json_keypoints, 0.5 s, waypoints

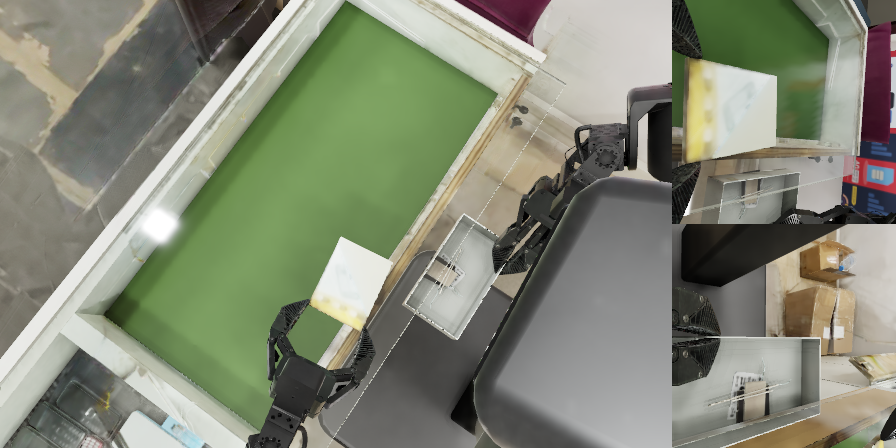R 47 -174 -33, 0 71 -70, 100 0 0, 1. L 227 34 19, 13 -84 -53, -99 -16 0, 89. Camera 208 72 850, 12 -17 -98, -82 -57 0
{"right": {"points": [47.0, -258.7, 51.7, 36.4, -173.6, -32.9, 57.9, -173.5, -32.8]}, "left": {"points": [211.7, 135.2, 82.1, 173.4, 25.8, 19.2, 281.5, 42.8, 19.0]}}

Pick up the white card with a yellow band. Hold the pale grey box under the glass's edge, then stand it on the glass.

{"right": {"points": [47.3, -258.6, 51.9, 37.3, -173.5, -32.7, 57.3, -173.4, -32.6]}, "left": {"points": [275.6, 206.7, 79.5, 262.8, 100.0, 16.2, 330.0, 113.9, 16.2]}}
